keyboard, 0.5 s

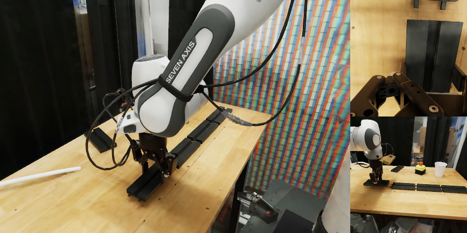R -59 481 530, 0 100 -2, 85 -1 -52, 64. Camera 508, 0 47 88, 100 0 0

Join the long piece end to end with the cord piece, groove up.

> f1 x20
